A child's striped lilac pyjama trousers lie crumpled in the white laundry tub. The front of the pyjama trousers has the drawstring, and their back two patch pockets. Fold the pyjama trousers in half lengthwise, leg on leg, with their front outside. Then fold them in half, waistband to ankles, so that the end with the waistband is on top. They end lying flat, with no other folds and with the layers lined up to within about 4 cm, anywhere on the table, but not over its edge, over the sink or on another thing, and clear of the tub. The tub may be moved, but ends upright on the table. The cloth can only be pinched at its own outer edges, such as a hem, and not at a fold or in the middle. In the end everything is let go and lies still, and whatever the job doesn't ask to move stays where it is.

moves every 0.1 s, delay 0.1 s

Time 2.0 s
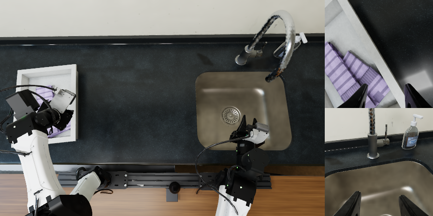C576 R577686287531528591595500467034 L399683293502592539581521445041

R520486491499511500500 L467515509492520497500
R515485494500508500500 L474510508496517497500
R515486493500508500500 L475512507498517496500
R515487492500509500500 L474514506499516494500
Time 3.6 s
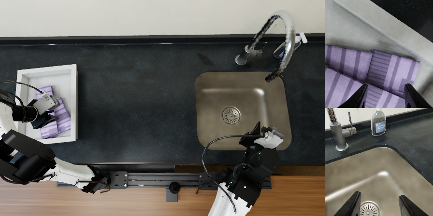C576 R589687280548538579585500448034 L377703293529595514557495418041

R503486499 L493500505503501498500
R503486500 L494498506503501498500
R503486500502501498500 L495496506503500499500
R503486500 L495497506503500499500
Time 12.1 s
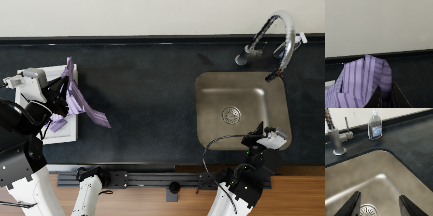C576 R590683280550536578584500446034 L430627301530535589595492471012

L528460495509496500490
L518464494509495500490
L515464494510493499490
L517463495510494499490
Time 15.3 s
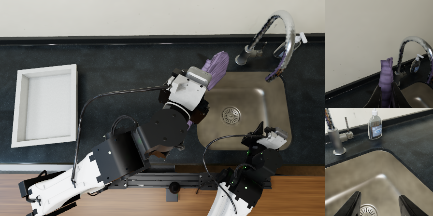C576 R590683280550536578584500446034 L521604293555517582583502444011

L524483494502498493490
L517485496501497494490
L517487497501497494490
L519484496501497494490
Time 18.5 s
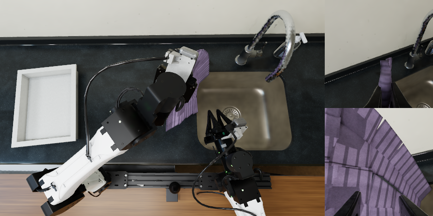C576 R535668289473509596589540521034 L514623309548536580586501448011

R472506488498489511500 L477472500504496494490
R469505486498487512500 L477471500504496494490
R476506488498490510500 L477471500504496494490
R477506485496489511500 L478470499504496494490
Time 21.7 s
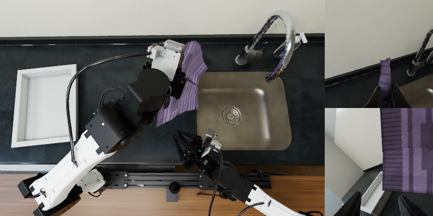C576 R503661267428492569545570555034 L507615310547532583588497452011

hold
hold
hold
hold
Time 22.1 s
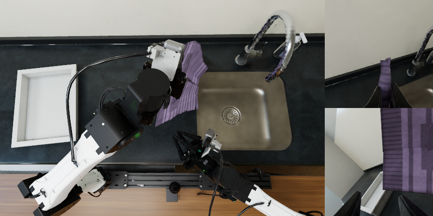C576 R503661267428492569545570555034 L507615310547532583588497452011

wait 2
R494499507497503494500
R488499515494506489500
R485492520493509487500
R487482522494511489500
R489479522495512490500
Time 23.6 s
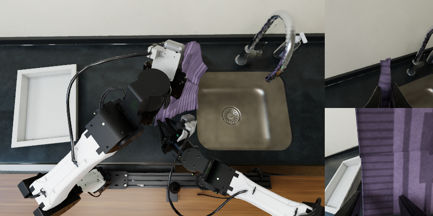C576 R492666280443528578574558533034 L507616310547532583588497452011

R497485510501502503500
R497483509502501504500
R498481507502501505500
R499481504502500504500
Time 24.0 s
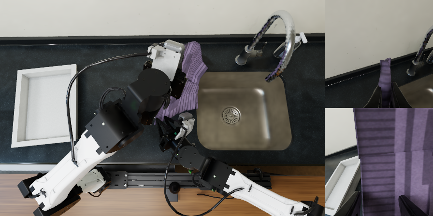C576 R491667282445529578575558532034 L507616310547532583588497452011

R500482503502500504500
R500482503502500504500
R500482503502500504500
R500485502502500503500
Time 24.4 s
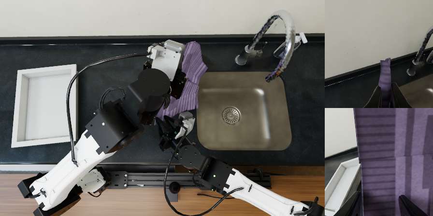C576 R491665283445528579575559532034 L507616310547532583588497452011

R500490501
R500495500
R501497500
hold
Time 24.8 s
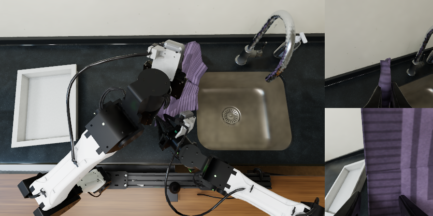C576 R491663283444526579573560532034 L507616310547532583588497452011

R500499500500500500466
R500500500500500500466
R500500500500500500489
R500501500500500500489
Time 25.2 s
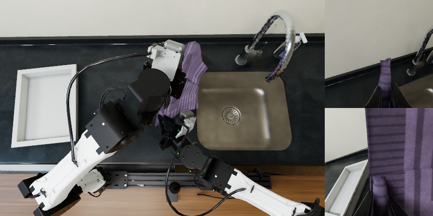C576 R491662283444525579573560533012 L507616310547532583588497452011

R500501500500500500489
hold
hold
hold
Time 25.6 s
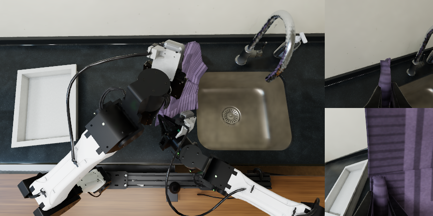C576 R491662283444525579573560533012 L507616310547532583588497452011

hold
hold
hold
hold
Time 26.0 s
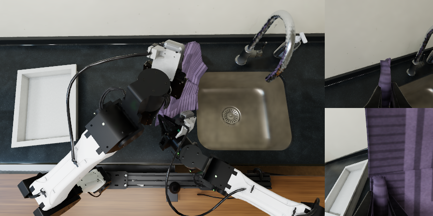C576 R491662283444525579573560533012 L507616310547532583588497452011

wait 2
R492501500497498502490 L493509510499497501490
R484501501495496505490 L486518520499494501490
R477500501492495507490 L480524528498492501490
R481498500493496507490 L483518521498494501490
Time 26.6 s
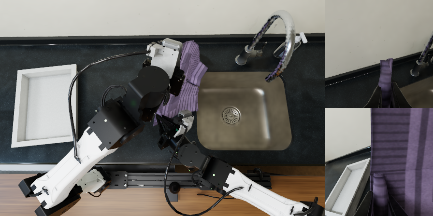C576 R488663283441527577571562533012 L504621315542533584590498456011

R481496500493495509490 L483516520498494501490
R478496500492495510490 L483518523498493500490
R474497501491494510490 L479524528497492501490
R480498500493495508490 L485520521497494501490
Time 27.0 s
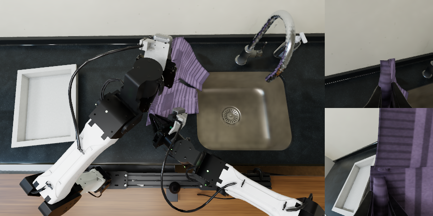C576 R482663283437527573565569532012 L499625321536535586592498462011

R481499500492494507490 L485524520495494501490
R479500501490494507490 L483529522492494501490
R474501502489493507490 L477536527490492502490
R480500500491495506490 L485530520491494502490
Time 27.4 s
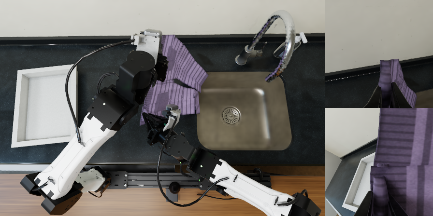C576 R476663284431529567559576528012 L491631328529539588595497470011

R481502500491494505490 L484532516489495502490
R479503502490494505490 L480533516487495502490
R476505504488493504490 L474535520485494502490
R481504501490494504490 L483524516489496500490
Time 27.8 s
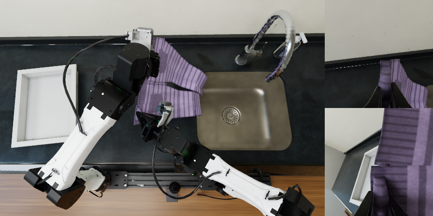C576 R470665285427532561556580524012 L484642332521552583597498476011

R481504501490494504490 L484518516491496499490
R479506502489494504490 L481517516490496499490
R476508504488493503490 L474522519488494500490
R482506501490495503490 L483517516491495500490
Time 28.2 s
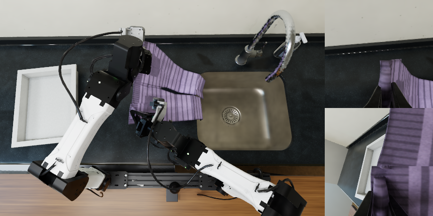C576 R465667287424536554552583519012 L476649336516563576598497482011

R481506500490494503490 L484518515491496500490
R479508501489494503490 L481519515490495500490
R475511503488493503490 L473524518488494501490
R481509501490495502490 L480519515492495500490
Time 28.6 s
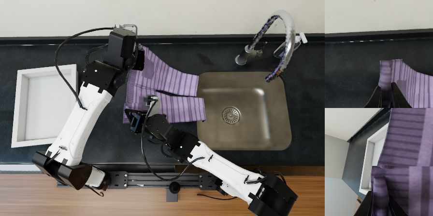C576 R460670288420539546550586513012 L469656339511572568599498487011

R480509500491495501490 L481520513493496500490
R477510500492496501490 L479522510493497500490
R474515501492496499490 L472529511491497501490
R481514500493497499490 L479526509492498502490
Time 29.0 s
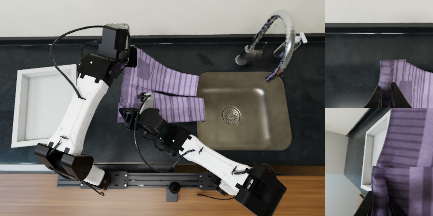C576 R454674289419543541550586509012 L462662342508576564600496493011

R480513500493497499490 L479530506491499502490
R477514499493497498490 L477534505490499503490
R472519499492496497490 L470540504489498503490
R478517495493496498490 L477537502489498503490
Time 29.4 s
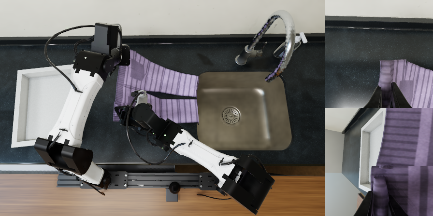C576 R448678292420547537552586505012 L454668344505580559600497496011

R477517494493496498490 L477538502489499503490
R475517494493496498490 L476538503489499503490
R470521495492496498490 L469542503488498503490
R477519494493496498490 L476537501489498503490
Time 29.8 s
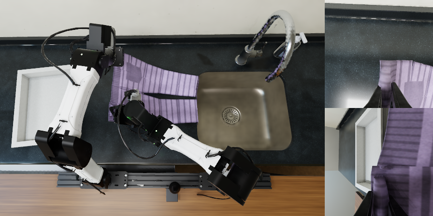C576 R442683292420550532553585501012 L446676346501585553600499499011

R477520494493497497490 L477538499489499503490
R474521494494497497490 L476539499490499502490
R469525494494497497490 L470544500490499503490
R477522492494497497490 L476537500491499502490
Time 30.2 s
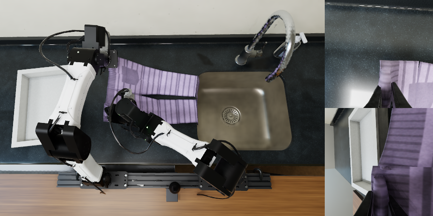C576 R435689293420553528555583499012 L439685346498589546600501502011

R477525492495498496490 L478537500493501502490
R473525493496499496490 L477538500494501502490
R468530493496499495490 L471544499493501502490
R477527493496499495490 L477538497493501502490
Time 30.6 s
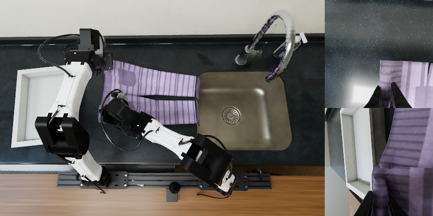C576 R428696292422557524558581497012 L432694347497590543600502503011

R478527495496500495490 L477538497493501502490
R475527496497501495490 L476538498494502502490
R471529495497501495490 L472542498494501503490
R472533493497501494490 L472546495492501502490
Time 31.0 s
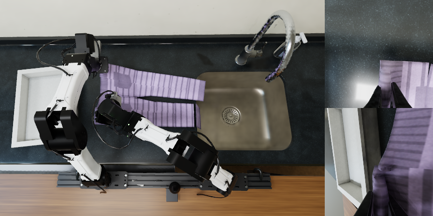C576 R421704292424562522562578495012 L424702347495591540600504503011

R477531494497501493490 L477543495493501501490
R481527496497501493490 L481537496494502501490
R486520497498501495490 L487529495495502500490
R487517496499501496490 L489526496495502500490
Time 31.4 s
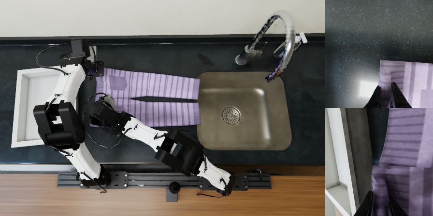C576 R415711292428566520567574493012 L417711347494593537600506503011

R488517495499501496490 L490524496495501500490
R489518495499501495490 L490524496495501500490
R490519494498501495490 L491523496496501500490
R491517494498501496490 L492522497496501499490
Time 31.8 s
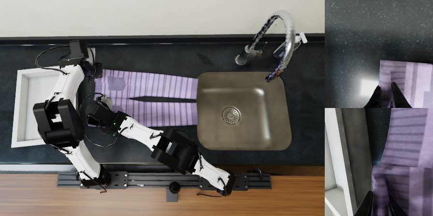C576 R412713292430569519569572493012 L415714347494593536600506502011

R492516495499501496490 L492522496495501499490
R492517494499501496490 L492522496495500499490
R492517494499501496490 L492520497496500500490
R495516494499501496490 L494516498
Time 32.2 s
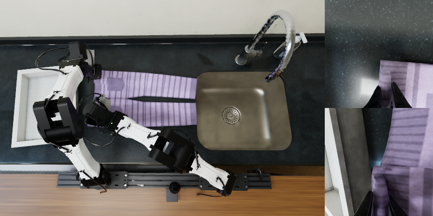C576 R410715292431570519570571492012 L413717346494594534600506502011

R497514494499501497490 L496514498
R497511494 L497514497497500500490
R497511494 L496514497497500500490
R497511494 L497514497497500500490
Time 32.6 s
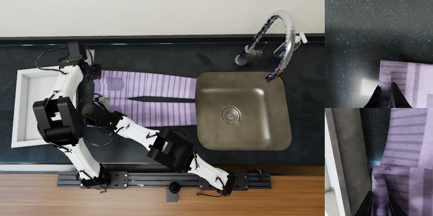C576 R410716292431570519570571492012 L413717347494594535600506501011

R497511494 L497512496497500500490
R498510494 L498507498
R499507497 L499503499
R500503500
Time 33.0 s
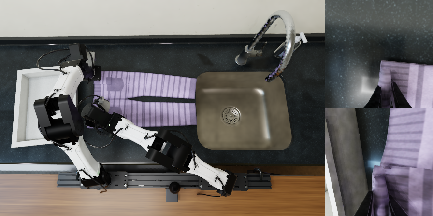C576 R409719290433572518572569491012 L412720346494594532600506501011

hold
hold
hold
R500500500500500500523 L500500499500500500524
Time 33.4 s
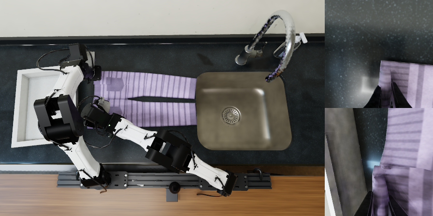C576 R409719290433572519572569491012 L412720346494594532600506501011

R500500500500500500523 L500500500500500500524
R500500500500500500517 L500500500500500500517
hold
hold
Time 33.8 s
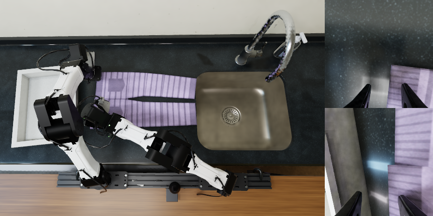C576 R409719290433572519572569491033 L412720346494594532600506501034

hold
hold
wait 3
R503479503 L501478500
R505459505501499499500 L501457500500499499500
